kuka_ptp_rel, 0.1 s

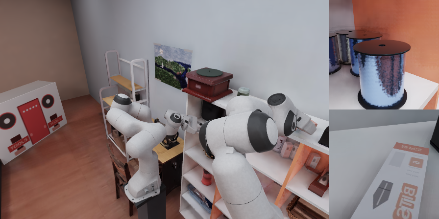R joints -67 -30 80 -128 9 165 74, 605 -149 333, 73 -19 -65, -25 -97 0, 53. L joints -75 -78 108 -144 7 171 139, 524 390 72, 63 -70 -33, -74 -67 0, 77. Camera -411 -365 842, 54 70 -47, 79 -61 0

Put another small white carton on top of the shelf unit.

R: PTP_REL {A1 1.41, A2 0.01, A3 -1.09, A4 -0.53, A5 0.18, A6 -0.14, A7 -0.29}
R: GRIP(54.2)
L: GRIP(78.0)
